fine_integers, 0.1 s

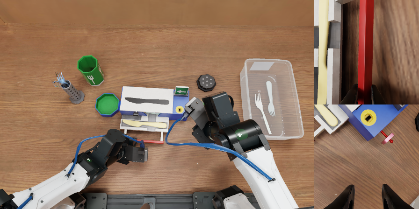R 233 -169 182, 33 12 -94, 68 -72 15, 30. L 217 62 33, 47 -44 -76, -83 6 -55, 14. Camera 53 -32 861, 35 1 -94, -1 -100 -1
23306,-16904,18185,28440,11670,5626,2956,21700,6223,3290,-18171,22224,-10404,1370

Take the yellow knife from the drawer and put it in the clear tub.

24583,-14199,18079,27452,13218,5235,2990,20988,6335,3192,-18328,22351,-10481,772
